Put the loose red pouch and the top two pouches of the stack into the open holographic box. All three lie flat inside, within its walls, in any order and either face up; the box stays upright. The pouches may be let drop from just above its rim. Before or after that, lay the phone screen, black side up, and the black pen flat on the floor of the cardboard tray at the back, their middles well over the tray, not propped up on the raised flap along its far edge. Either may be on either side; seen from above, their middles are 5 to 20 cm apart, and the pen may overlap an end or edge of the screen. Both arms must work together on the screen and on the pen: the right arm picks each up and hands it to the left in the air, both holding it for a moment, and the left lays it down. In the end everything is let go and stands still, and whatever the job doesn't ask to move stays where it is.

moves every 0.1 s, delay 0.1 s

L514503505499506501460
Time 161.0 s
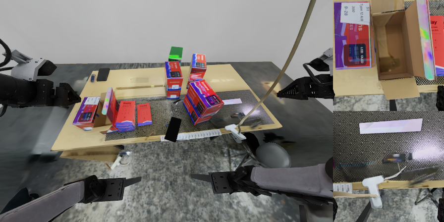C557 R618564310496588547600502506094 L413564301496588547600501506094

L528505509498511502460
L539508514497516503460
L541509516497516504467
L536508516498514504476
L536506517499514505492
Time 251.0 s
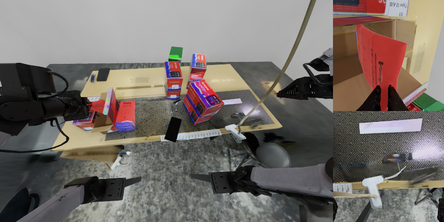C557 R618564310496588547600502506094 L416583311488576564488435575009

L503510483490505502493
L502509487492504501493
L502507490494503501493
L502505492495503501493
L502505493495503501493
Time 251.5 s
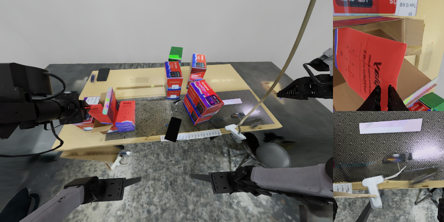C557 R618564310496588547600502506094 L417584308488579560490439578009

L502505493495503501493
L502505493495503501493
L502504493495503501493
L502504493496503501493
L501504494496503501493
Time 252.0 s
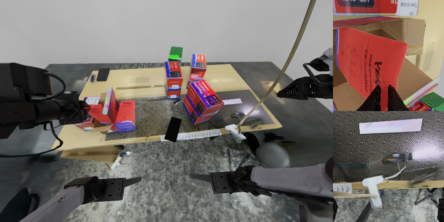C557 R618564310496588547600502506094 L417584307489579560491439579009

L501505495496503501493
L501505495496502501493
L501504495497502500493
L501504495497502500493
L501504495497502500493
L501504495497502500493
L501504495497502500493
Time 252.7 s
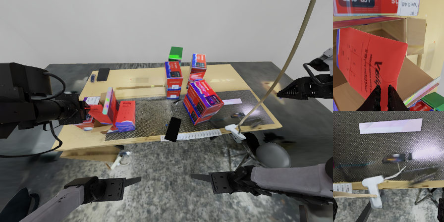C557 R618564310496588547600502506094 L417584307489580559491440579009

L501504496497502500493
L501503497
L501502499
hold
hold
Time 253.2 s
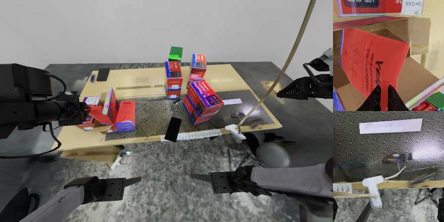C557 R618564310496588547600502506094 L417585306489581558493442581009

hold
L502501489501497498493
L504502479502494496493
L505508475503493495493
L505517476502493495493
L503526486500494496493
L500530495500495497493
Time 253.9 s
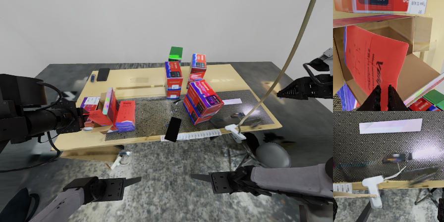C557 R618564310496588547600502506094 L418584300489579561490438578009

L498532505503496498493
L497531512506497499493
L496528525507497499493
L495529533505497499493
L495518531505497499493
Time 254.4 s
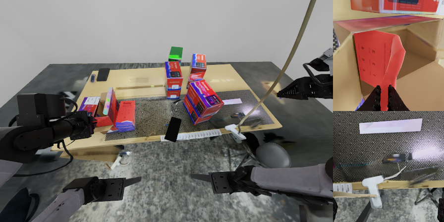C557 R618564310496588547600502506094 L419599299490581558487441580009

L494518534504497499493
L493521535503497499493
L493516529504497499493
L493516529503498499493
L494513528503498499493
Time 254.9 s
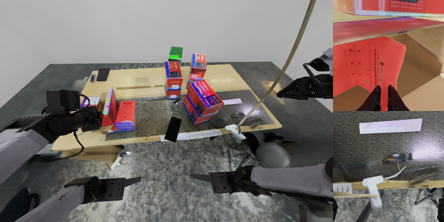C557 R618564310496588547600502506094 L417607310490582557486442581009

L494515528501499499493
L495509524
L495501524504499500493
L495498523504499500493
L495500521503499500493
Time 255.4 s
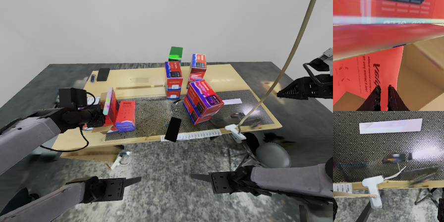C557 R618564310496588547600502506094 L416613316490584554485445582009

L496502518
L496502516
L496502516
L496502516502499500493
L496502515
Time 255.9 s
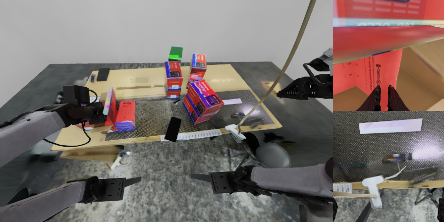C557 R618564310496588547600502506094 L415614320490584553485446583009

L496500512
L497500509
L497499508
L497499508
L497499508
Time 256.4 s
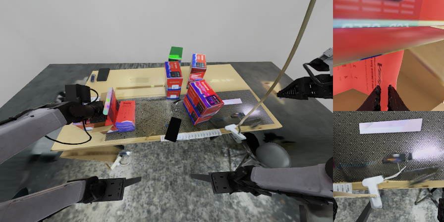C557 R618564310496588547600502506094 L415615322490584553485446583009

L497499507
L497500507
L498499506
L498499506
L498499505
L498500505
L498499505
L498499505
L498499505
L498500504
L498500504
L499500504
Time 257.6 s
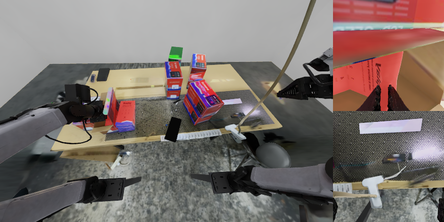C557 R618564310496588547600502506094 L415615322490584553485446582009

L499500503
L499500503
L499500503
L499500503
L499500503
L499500503
L499500502
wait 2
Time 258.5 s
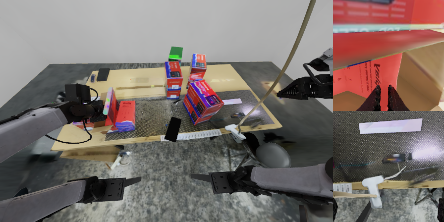C557 R618564310496588547600502506094 L414615323490583554484445582009

hold
hold
hold
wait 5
L500501499500500499514
L500501499500500499513
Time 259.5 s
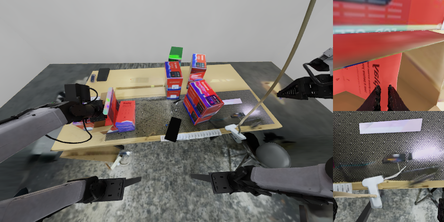C557 R618564310496588547600502506094 L414615324490583555484444582009

L501501499500500500510
L501501499
hold
L502501499
L502501499
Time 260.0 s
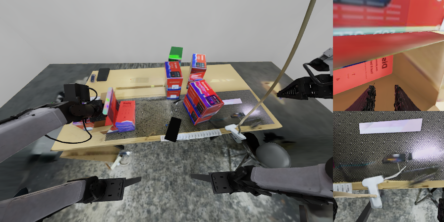C557 R618564310496588547600502506094 L414614324490583555484444581020

L502501499
L503487491
L505472484
L504455478496504502500
L503442476494508505500
L502453480489513508500
L501473480483517511500
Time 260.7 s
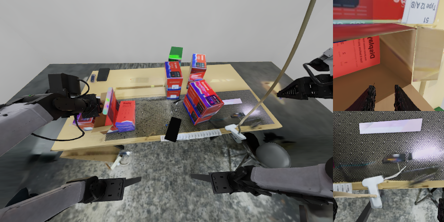C557 R618564310496588547600502506094 L414600323489581557488442580020

L500490481478519513500
L499497484476521514500
L498497485476521515500
L497494484477521516500
L496491484478521517500
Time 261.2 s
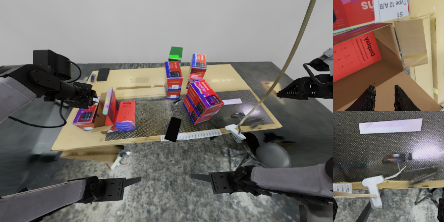C557 R618564310496588547600502506094 L413590324489588547514455588020

L496491484477521517500
L495491484477521517500
L494491484476521517500
L494493483477520516500
L495494482479518515500
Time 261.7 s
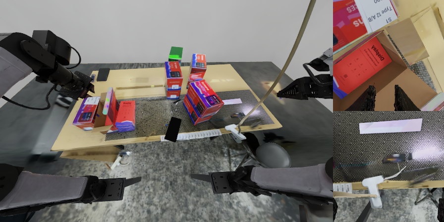C557 R618564310496588547600502506094 L412583327484592535542474587020

L496499479482512511500
L497503479486508508500
L498505480489504506500
L498505484491502505500
L499504486492501504500
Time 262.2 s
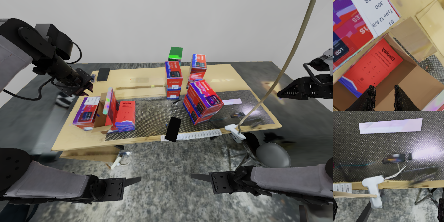C557 R618564310496588547600502506094 L411581326480594529555486583020

L499504486492501504500
L499504487493501503500
L500504488493501503500
L500503488493501503500
L500503488493500503500
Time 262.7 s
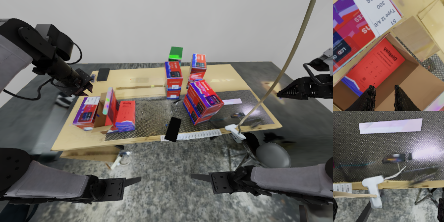C557 R618564310496588547600502506094 L411581325480594528555488582020

L500503488494500503500
L499503489494500503500
L499504489494500503500
L500503489494500503500
L499503489494500503500
L499504489494500503500
L499503489494500503500
L514501492495505503540
L528499495496510503540
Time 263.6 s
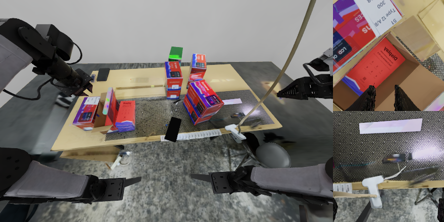C557 R618564310496588547600502506094 L411581325480594527555488582029

L540496497497514503540
L543493498498515503535
L541492499499514503526
L540494499499514503509
L540497499498514503500
